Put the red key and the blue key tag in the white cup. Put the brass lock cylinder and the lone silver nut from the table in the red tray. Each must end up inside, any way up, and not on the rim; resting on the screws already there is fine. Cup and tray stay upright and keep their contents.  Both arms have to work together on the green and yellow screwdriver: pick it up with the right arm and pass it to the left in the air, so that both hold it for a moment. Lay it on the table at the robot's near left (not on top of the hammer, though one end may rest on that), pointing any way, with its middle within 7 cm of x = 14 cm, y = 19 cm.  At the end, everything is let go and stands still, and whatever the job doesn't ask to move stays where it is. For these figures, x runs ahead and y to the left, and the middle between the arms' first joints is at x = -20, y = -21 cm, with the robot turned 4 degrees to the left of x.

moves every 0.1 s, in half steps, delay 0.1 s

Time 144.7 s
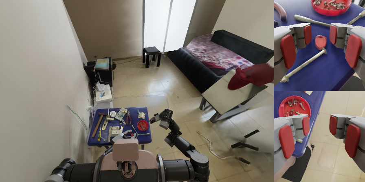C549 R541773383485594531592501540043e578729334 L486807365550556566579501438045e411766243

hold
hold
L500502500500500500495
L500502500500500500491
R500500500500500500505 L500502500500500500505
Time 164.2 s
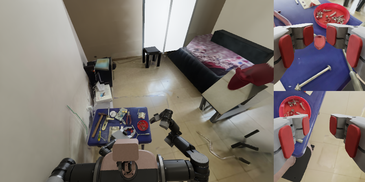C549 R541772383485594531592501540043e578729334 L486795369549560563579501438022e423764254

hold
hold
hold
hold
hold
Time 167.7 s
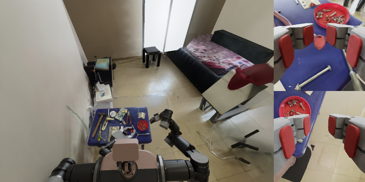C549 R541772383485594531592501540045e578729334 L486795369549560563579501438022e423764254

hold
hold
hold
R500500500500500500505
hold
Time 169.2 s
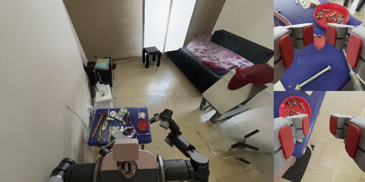C549 R541772383485594531592501540048e578729334 L486795369549560563579501438022e423764254

hold
R500500500500500500505 L494496516498504501500
L489492533498508501500
L474478573499516498500e459518627
L462472601498522499500e431512671
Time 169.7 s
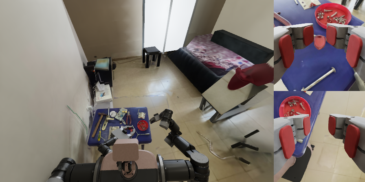C549 R541772383485594531592501540045e578729334 L486795373553561559575499434022e422764263

L434470618499510502500
L420474614495498504500
L406488596489482505500e450472597
L396490584490470507500e455476572
L392500572488466510500
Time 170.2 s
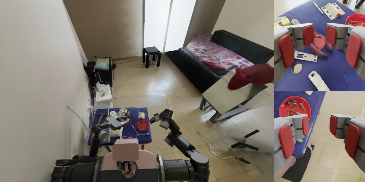C549 R541772383485594531592501540048e578729334 L467790399551566555575496435022e409760297

L392498572488464508500
R500500500500500500505 L392498572486464508500e479460561
L394498570486464508500e471454563
L392498570488466510500
L396500569488466510500
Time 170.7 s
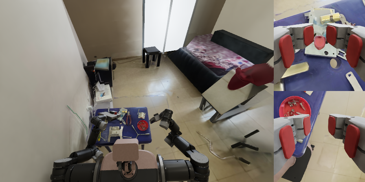C549 R541772383485594531592501540047e578729334 L436791419524578558594497466022e404750312

L425516550492476507500
L455530530495486504500
L479532513496492501500
L493522504
L500510500e485506498
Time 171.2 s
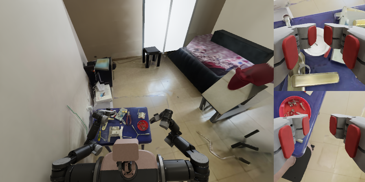C549 R541772383485594531592501540045e578729334 L425797427514581557598499478024e402744318

Le485504500
R500500500500500500505
L498500501500500500505
hold
hold
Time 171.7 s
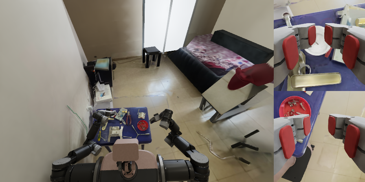C549 R541772383485594531592501540047e578729334 L424798426513582556598499479019e400745318

hold
hold
hold
hold
hold
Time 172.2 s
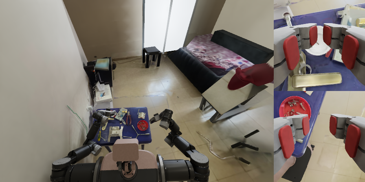C549 R541772383485594531592501540045e578729334 L424798426513582556598499479024e400745318

hold
R501500502500500500505
L500500500500500500505
hold
R500500500500500500505
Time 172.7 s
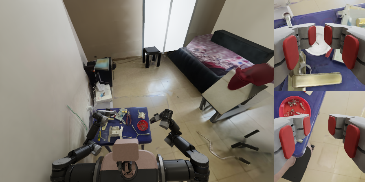C549 R541772383485594531592501540048e578729334 L424798426513582556598499479019e400745318

hold
hold
hold
hold
hold
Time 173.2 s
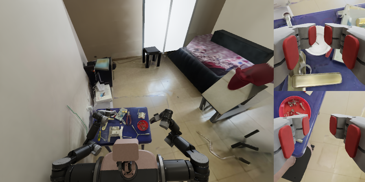C549 R541772383485594531592501540047e578729334 L424798426513582556598499479024e400745318

hold
R500500500500500500506
hold
hold
hold
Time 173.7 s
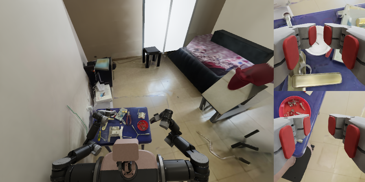C549 R541772383485594531592501540048e578729334 L424798426513582556598499479019e400745318

L500500500500500500505
hold
hold
hold
hold
